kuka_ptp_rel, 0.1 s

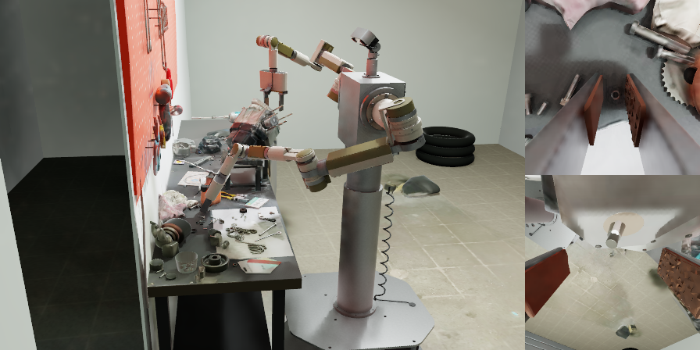R joints 28 12 -111 106 115 -5, 308 -480 360, -2 -2 -100, 66 -75 0, 84. L joints 23 111 -37 -47 59 -54, 648 -83 24, 46 -12 -88, -25 -97 0, 19. Camera 609 1837 867, -10 -93 -34, -99 11 0

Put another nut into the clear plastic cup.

L: PTP_REL {A1 0.07, A2 0.13, A3 0.25, A4 0.00, A5 -0.14, A6 0.08}
L: GRIP(15.7)
